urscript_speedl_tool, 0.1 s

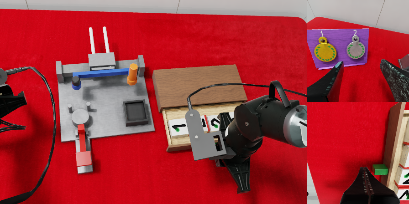R 235 660 224, 0 100 1, -15 -1 99, 0. L -272 597 332, -32 45 83, 93 -2 37, 74. Camera 690, 11 87 48, 99 -13 0

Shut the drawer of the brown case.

speedl(in_tool([-0.009, 0.046, 0.008, 0.11, -0.05, 0.04]), a=5) # right
rq_move(255) # right
speedl(in_tool([0.000, 0.000, 0.000, 0.00, 0.00, 0.00]), a=5) # left
rq_move(66) # left
